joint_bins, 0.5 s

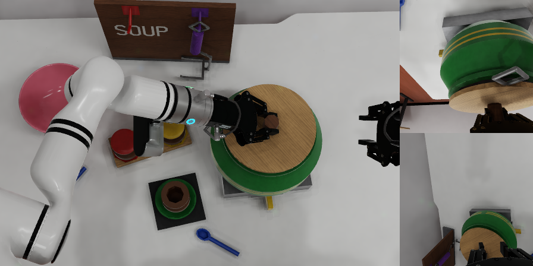R joints 32 29 -125 -120 -85 -43 -46, 340 -247 291, 40 25 -88, -91 3 -40, 31. L joints -62 -121 78 32 105 70 -271, 393 -120 182, 0 -82 -57, 100 0 1, 24. Camera 99 11 1040, 31 -1 -95, -4 -100 0

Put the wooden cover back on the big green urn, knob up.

128 128 128 128 128 128 128 130 126 132 150 116 103 118 137 0
